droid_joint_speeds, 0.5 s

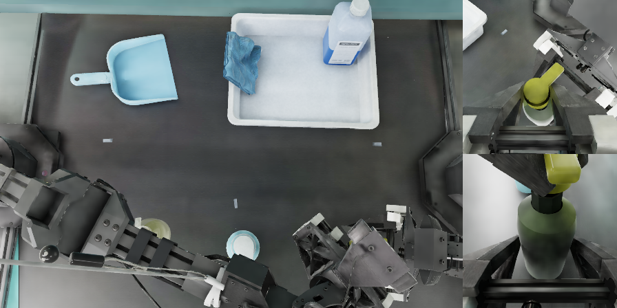R joints 61 5 69 75 -60 -16, -123 -192 68, 11 90 -41, 99 -12 0, 52. L joints -22 55 -59 48 72 -68, -118 -189 157, 52 -59 -62, -76 -65 -2, 25. Camera -160 5 803, 26 1 -97, 2 -100 -1

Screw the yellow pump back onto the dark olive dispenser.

[0.00, 0.00, 0.00, 0.00, 0.00, 0.00, 0.44, 0.00, 0.02, 0.03, 0.01, -0.02, -0.03, 0.82]
